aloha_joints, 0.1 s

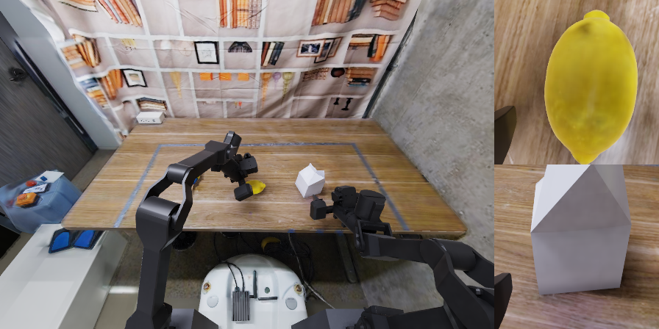R joints -8 89 23 41 -17 -7, 384 -250 84, 90 18 -40, 19 -98 -1, 86. L joints -18 128 103 -46 23 56, 456 31 58, 16 -46 -88, -97 -22 -6, 86. Camera -3 30 641, 70 1 -72, 0 -100 -1
[-0.316, 2.240, 1.797, -0.811, 0.394, 0.983, 1.00, -0.133, 1.557, 0.403, 0.718, -0.302, -0.124, 1.00]

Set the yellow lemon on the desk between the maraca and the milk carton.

[-0.305, 2.204, 1.781, -0.836, 0.398, 1.000, 1.00, -0.133, 1.557, 0.403, 0.718, -0.302, -0.124, 1.00]
